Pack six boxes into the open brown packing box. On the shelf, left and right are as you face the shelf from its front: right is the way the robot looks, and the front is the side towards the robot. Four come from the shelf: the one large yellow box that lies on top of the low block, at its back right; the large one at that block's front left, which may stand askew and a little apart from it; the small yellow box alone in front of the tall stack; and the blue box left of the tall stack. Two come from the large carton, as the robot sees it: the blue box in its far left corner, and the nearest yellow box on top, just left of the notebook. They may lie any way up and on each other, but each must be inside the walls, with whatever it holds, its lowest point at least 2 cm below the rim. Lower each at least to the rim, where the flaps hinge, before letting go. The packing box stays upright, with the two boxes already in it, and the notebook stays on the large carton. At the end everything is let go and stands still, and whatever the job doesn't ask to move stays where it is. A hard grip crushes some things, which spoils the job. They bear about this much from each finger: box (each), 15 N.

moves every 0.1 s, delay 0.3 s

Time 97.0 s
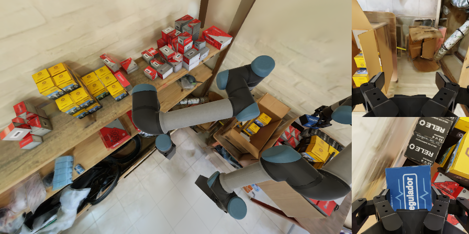C567 R737674318516598494465500406064 L598647348518597516432500573085

hold
R482496501500505500500
R465492502500509500500
R443491503500513500500
R435493504499514500500
R424495504499516501500
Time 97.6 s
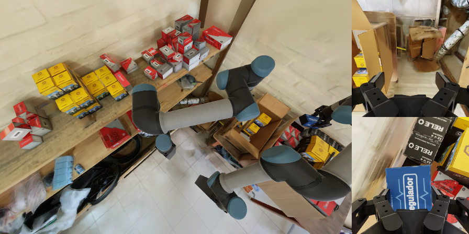C567 R734673318516598494462501407064 L598647348518597516432500573085

R422496505499517500500
R421503505500518500500
R423509505500518500500
R434528504500515501500
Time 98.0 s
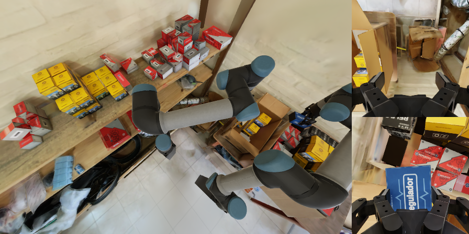C567 R711670319515598491446500416064 L598647348518597516432500573085

R443542503500512500500
R463563502500506500500
R475571502
R490572501
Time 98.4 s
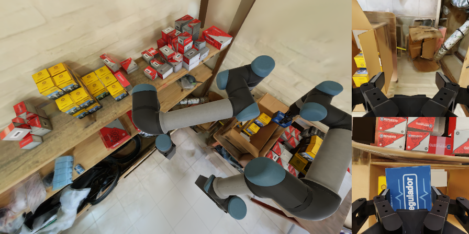C567 R685675321512599488429500429064 L598647348518597516432500573085

R495567500
R499556500
R499549500
R499537500
